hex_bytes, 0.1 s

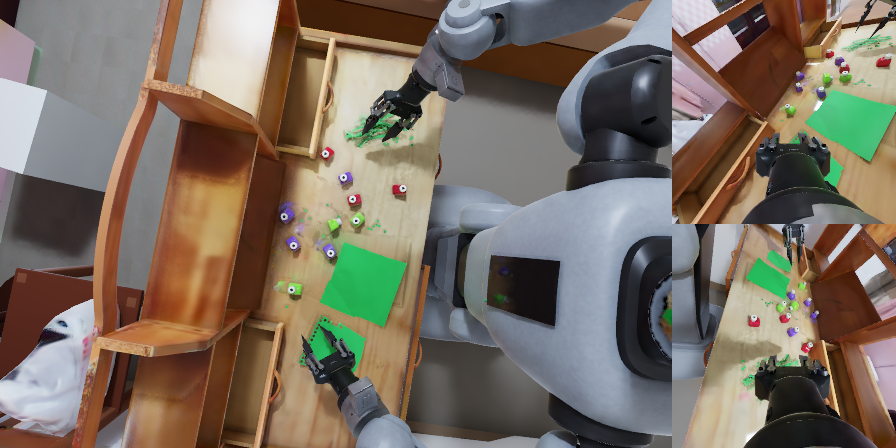R 87 936 238, -48 76 -44, -87 -46 16, 52. L -51 940 -198, -47 73 50, 88 31 37, 44. Camera 992, 0 100 4, 100 0 0

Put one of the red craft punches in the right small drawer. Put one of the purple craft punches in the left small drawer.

8D67558279288A086B7E09368EB87978983C73E8F3
